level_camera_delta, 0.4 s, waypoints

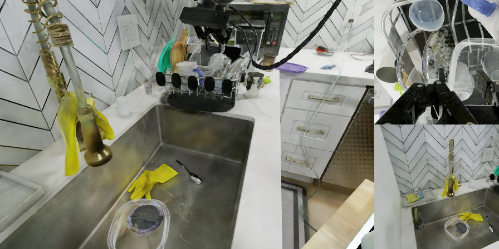R 98 159 761, 16 90 41, -88 -7 48, 42. Camera 618, 0 54 84, 100 0 0

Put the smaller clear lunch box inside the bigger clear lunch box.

R509497540507506499501
